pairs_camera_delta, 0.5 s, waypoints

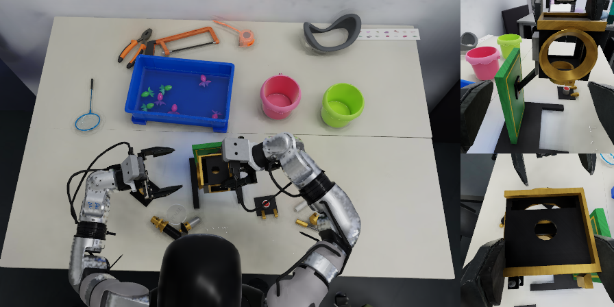R -20 36 881, -78 30 55, -11 -93 35, 71. L -132 37 914, 97 -21 16, 25 92 -31, 83. Camera 1079, 1 -35 -94

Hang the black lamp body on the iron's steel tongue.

R: position x=+0 y=+4 z=+12 rotation rx=-0.3 ry=+0.2 rz=-0.1 grip=-40 | L: position x=+0 y=+0 z=+0 rotation rx=+0.0 ry=+0.1 rz=+0.0
